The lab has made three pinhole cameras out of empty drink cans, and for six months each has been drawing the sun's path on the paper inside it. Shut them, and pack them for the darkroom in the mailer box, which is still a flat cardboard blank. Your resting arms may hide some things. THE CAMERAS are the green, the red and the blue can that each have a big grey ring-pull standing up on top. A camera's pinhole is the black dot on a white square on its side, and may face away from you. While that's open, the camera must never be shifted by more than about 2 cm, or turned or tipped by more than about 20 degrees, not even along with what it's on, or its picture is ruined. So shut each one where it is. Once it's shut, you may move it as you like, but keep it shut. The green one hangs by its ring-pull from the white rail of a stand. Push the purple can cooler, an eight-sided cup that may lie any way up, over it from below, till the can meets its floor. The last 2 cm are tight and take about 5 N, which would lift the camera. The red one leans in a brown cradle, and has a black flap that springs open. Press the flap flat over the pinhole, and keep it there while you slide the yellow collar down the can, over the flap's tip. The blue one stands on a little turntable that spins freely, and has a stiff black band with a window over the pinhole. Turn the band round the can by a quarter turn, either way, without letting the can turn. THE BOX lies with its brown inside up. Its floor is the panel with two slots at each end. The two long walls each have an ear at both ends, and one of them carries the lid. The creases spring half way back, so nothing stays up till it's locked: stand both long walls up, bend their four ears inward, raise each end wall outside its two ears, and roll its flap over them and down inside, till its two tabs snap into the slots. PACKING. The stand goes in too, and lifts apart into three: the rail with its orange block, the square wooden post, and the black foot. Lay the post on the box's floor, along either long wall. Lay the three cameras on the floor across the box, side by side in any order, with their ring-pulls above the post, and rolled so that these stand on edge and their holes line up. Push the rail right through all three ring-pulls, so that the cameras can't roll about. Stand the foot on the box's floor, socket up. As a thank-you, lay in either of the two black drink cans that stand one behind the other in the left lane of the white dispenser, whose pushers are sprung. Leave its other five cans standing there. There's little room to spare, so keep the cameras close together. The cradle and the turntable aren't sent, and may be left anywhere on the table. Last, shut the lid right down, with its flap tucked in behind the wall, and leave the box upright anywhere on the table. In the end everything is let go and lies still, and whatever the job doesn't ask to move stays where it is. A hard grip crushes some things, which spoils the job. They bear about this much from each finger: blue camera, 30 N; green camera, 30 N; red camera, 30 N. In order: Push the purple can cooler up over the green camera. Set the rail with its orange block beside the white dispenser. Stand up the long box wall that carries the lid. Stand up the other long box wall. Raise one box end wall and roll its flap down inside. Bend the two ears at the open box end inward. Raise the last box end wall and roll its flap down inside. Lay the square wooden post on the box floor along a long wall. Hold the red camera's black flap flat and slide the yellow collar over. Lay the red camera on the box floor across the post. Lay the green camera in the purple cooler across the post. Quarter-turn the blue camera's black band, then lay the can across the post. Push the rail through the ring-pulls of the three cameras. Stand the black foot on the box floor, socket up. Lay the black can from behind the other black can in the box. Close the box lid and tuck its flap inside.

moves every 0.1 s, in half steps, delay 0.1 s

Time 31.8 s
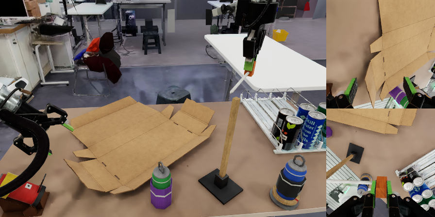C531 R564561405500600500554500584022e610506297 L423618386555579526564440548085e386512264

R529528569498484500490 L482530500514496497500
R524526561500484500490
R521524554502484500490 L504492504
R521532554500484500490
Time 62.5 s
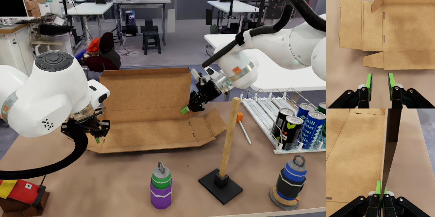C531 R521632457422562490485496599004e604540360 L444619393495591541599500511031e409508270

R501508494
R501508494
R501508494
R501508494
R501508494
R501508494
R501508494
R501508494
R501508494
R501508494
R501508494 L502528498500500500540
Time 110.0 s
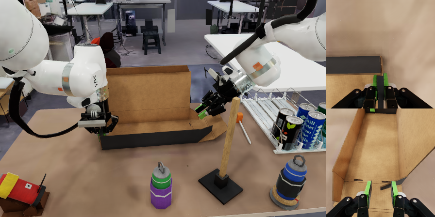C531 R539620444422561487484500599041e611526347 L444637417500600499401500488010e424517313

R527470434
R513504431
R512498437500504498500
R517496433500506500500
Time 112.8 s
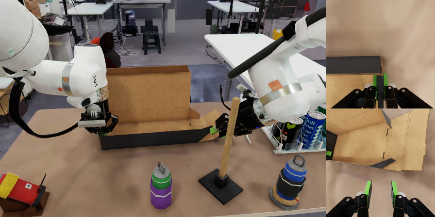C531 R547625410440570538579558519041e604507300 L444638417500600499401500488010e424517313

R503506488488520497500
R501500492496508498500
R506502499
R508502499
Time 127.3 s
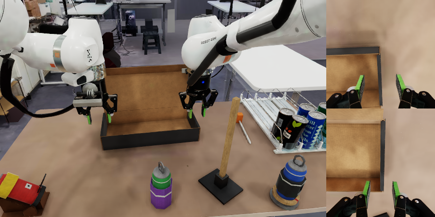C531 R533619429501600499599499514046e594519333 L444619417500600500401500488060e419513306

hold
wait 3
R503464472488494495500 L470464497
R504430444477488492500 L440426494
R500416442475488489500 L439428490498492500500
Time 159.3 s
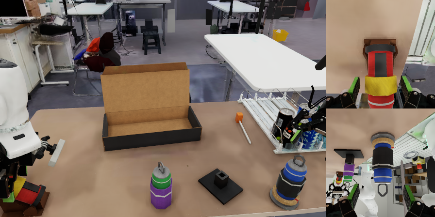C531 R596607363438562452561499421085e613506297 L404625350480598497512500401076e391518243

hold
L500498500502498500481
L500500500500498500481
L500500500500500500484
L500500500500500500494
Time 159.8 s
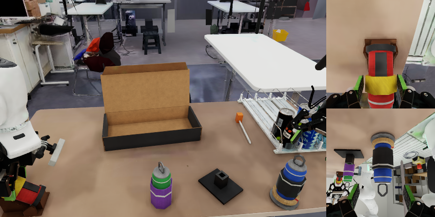C531 R596607363438562452561499421085e613506297 L404625350480598498512500401058e391518242

hold
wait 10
L504484500
L508466501
L506440505
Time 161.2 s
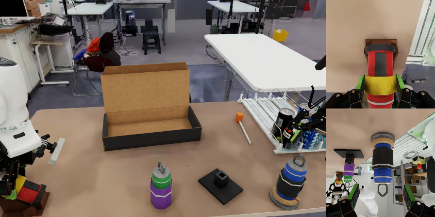C531 R596607363438562452561499421085e613506297 L405620351480598498513501401058e391518241

L503426510
L501416526
L502412536
L516438544503484494500
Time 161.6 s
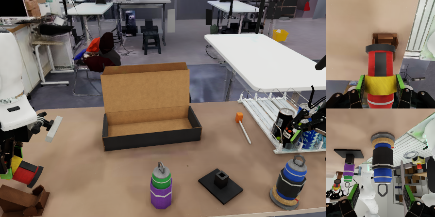C531 R596607363438562452561499421085e613506297 L405605355480598499513501401058e391518241

L526468545509470491500
L535496550513468489500
L540500556513466491500
L527500535507480495500
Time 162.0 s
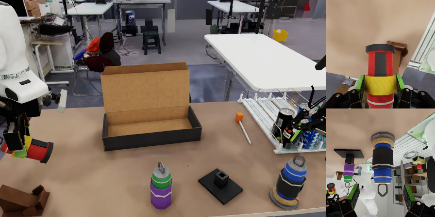C531 R596607363438562452561499421085e613506297 L412601366488599504537508407058e393515247

L526498537507482495500
L534496546513470491500
L524498537509480495500
L527504535507482495500
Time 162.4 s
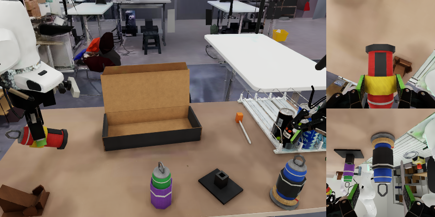C531 R596607363438562452561499421085e613506297 L418601374490599508551512415058e397512253

L533496548511470489500
L524498537509480495500
L528504537506480497500
L531498547513470491500
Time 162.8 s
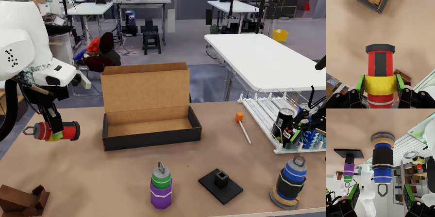C531 R596607363438562452561499421085e613506297 L424601381494599513566514426058e400510259

L524500537509482493500
L525508535507482495500
L531502547511470491500
L526502539509480495500
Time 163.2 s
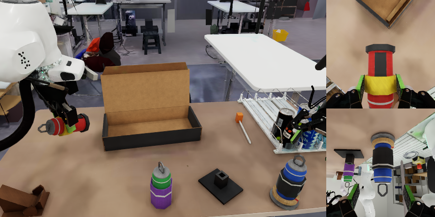C531 R596607363438562452561499421085e613506297 L431601391497598521580515442058e402509264

L526508537507482495500
L529504549511472491500
L528506541509480495500
L528514541506480497500
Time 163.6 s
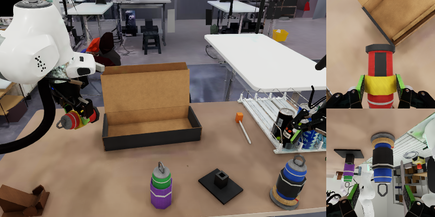C531 R596607363438562452561499421085e613506297 L437603399498597526588514455058e406508271

L527506551511472493500
L526506545511480495500
L528516545509480495500
L527512551511472493500
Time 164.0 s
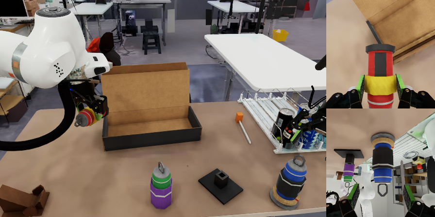C531 R596607363438562452561499421085e613506297 L443605409498594534596510476058e410508281

L526510545508480497500
L528516545509480495500
L527512551513472491500
L524512543511480495500
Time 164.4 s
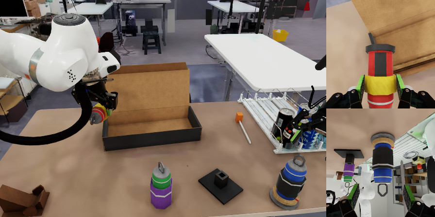C531 R596607363438562452561499421085e613506297 L450608419497592540600506493058e413508289

L528516541506480497500
L522508542509476495500
L524510545510480497500
L515510528506490499500
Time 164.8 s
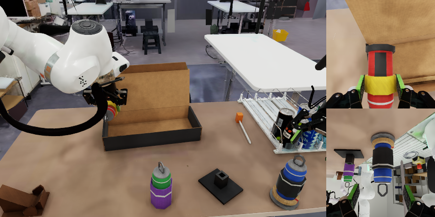C531 R596607363438562452561499421085e613506297 L454610426494590544600503507058e415510296

L506510517504494498500
L505514513502492498500
L507522515502494500500
L507518515502496500500
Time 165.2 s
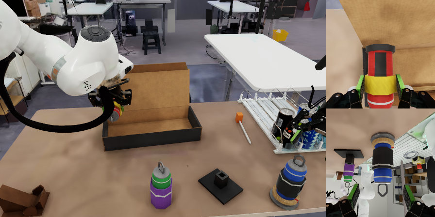C531 R596607363438562452561499421085e613506297 L456614429493589545599501512058e416511300

L505510511504496498500
L503508508
L503512508502496500500
L503512510
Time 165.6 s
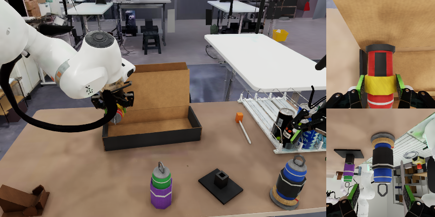C531 R596607363438562452561499421085e613506297 L457616430493588546599500515058e417512304

L503508508502496500500
L501504506
L500500502
hold
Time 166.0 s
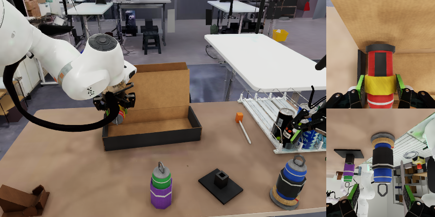C531 R596607363438562452561499421085e613506297 L457617431492588547599500517058e417513305

hold
L498528502
L498550504
L500550504
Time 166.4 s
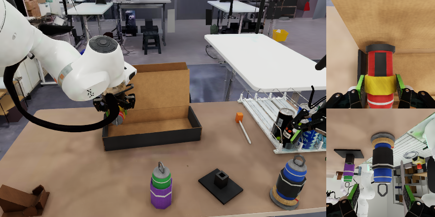C531 R596607363438562452561499421085e613506297 L457624431492588546599500517058e417513307

L498534504
L496522502
L500530500
L500528502
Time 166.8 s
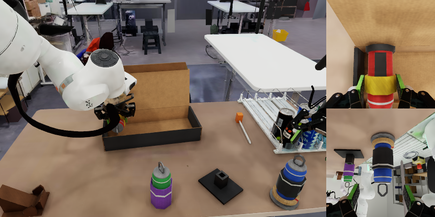C531 R596607363438562452561499421085e613506297 L457629431492588547599500517058e418515311

L498518502
L498508502
L500510500
L502514500
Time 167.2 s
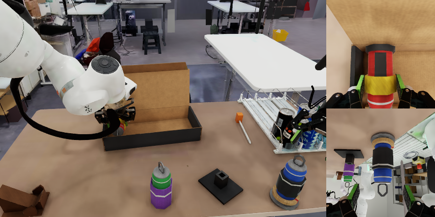C531 R596607363438562452561499421085e613506297 L457632432492588547599500517058e419516313

L500510500
L500510502
L498510502
L500510500
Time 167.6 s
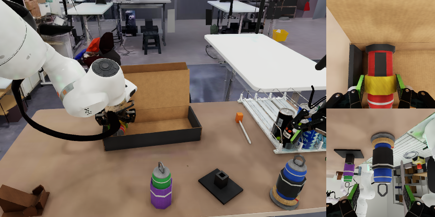C531 R596607363438562452561499421085e613506297 L457634432492588547599500517058e419517314

L502506500
hold
hold
hold
L500500502500500500508
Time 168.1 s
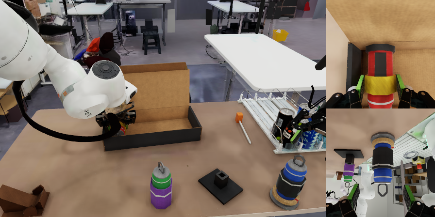C531 R596607363438562452561499421085e613506297 L457635432492588547599500517059e419517314

L500500502500500500508
L500500500500500500507
hold
hold
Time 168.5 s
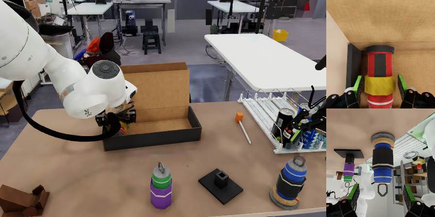C531 R596607363438562452561499421085e613506297 L457634432492588547599500517066e419516313

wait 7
L500478500
L500454500
L501424490
L502414478
L503406468
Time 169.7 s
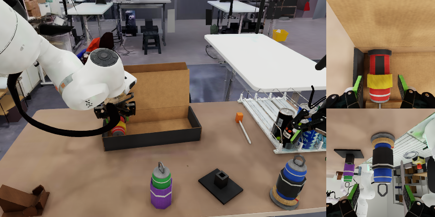C531 R596607363438562452561499421085e613506297 L457621430492588547599500517066e417513306

L503400466
L502442478
L501488492
L502518502
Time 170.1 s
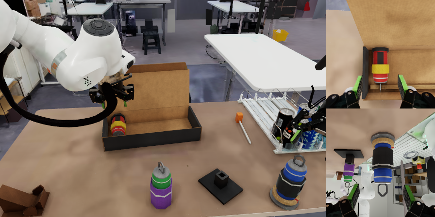C531 R596607363438562452561499421085e613506297 L457608425492588547599500517066e415510296

L501504506
L500492502
hold
hold
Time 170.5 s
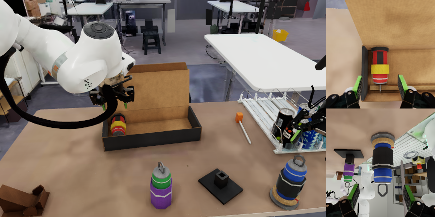C531 R596607363438562452561499421085e613506297 L458608426492588547599500517066e416510297

hold
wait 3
L512492479484496494518
L522484458471490487518
L532474445463490484516
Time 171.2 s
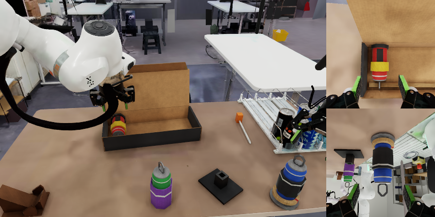C531 R596607363438562452561499421085e613506297 L461607420496594534597497522081e416510296

L528472447465492484507
L527480449463492484500
L529480449464492482500
L529482451465492484500
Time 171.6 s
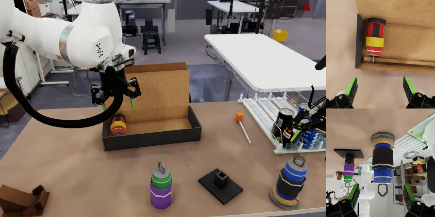C531 R596607363438562452561499421085e613506297 L466602409505599509595492530084e416510296

L529484451465490484500
L529490451465490484500
L529492453466490482500
L527500452466492482500
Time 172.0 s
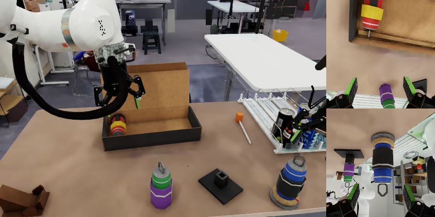C531 R596607363438562452561499421085e613506297 L472601399517597484591490540084e417511300

L527502451466492482500
L529510451465490484500
L529516449465490484500
L529524449466490482500
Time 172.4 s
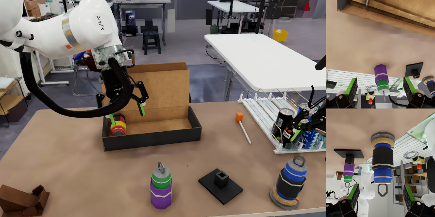C531 R596607363438562452561499421085e613506297 L477603389528589464588491548084e417512304

L529528451466490482500
L527532451467490485500
L529532451467490485500
L527530454469492485500
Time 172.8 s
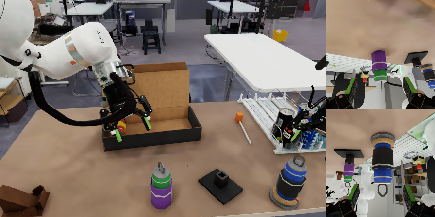C531 R596607363438562452561499421085e613506297 L483610378541574446583495556084e418515310

L520526464473492485500
L517520472481494490500
L510508483490496495500
L510504485492498495500
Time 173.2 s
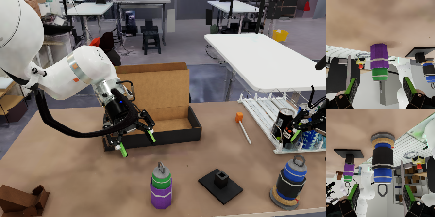C531 R596607363438562452561499421085e613506297 L486615372548562438580498560084e418517315

L512506485489496493500
L510512483489496493500
L507510489492498495500
L507502489492498497500
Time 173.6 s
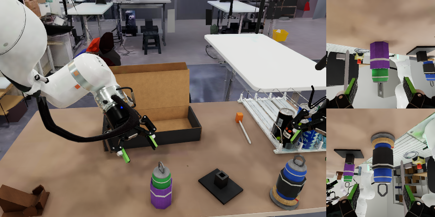C531 R596607363438562452561499421085e613506297 L488617369552556435579499562084e419518316

L507504489492498497500
L507510489492498495500
L507506489492498495500
L505500492
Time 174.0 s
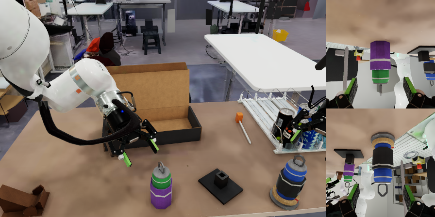C531 R596607363438562452561499421085e613506297 L489618367554551433578501563084e419519318

hold
hold
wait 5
L514518481
L530536465
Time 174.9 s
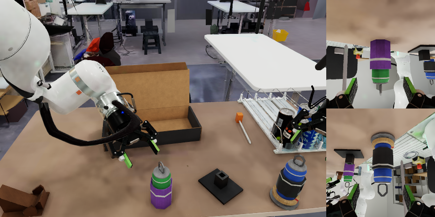C531 R596607363438562452561499421085e613506297 L490619366554550432578501563084e419519318

L536546459
L520524480
L511512489
L514514485
